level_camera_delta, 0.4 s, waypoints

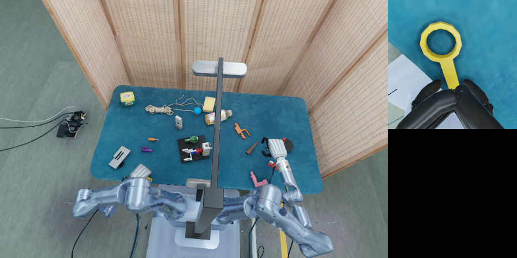R 393 1100 479, -68 68 27, -1 -37 93, 38, tips -33 97 115, -52 126 135, -52 87 95, -55 85 65, -70 83 53. L -262 1288 364, 23 97 -9, 63 -8 77, 33, tips 22 98 118, 45 121 139, 38 76 82, 48 74 63, 62 70 51. Camera 1297, 2 88 47, 100 -2 0

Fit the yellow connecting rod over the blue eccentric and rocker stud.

R500500500500500499506t500500500i500499500 L500500501500500500467t497503493i499490497l500500500
